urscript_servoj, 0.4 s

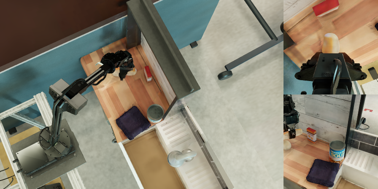R joints 23 23 6 2 56 54, 339 146 187, 1 2 -100, -55 -83 -2, 32. Camera 222 -214 1353, 11 20 -97, 88 -47 1
servoj([0.3958, 0.4080, 0.1126, 0.0435, 0.9769, 0.9465])
rq_move(89)

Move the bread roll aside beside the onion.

servoj([0.4074, 0.7323, -0.3049, 0.0332, 1.0688, 0.9573])
rq_move(142)
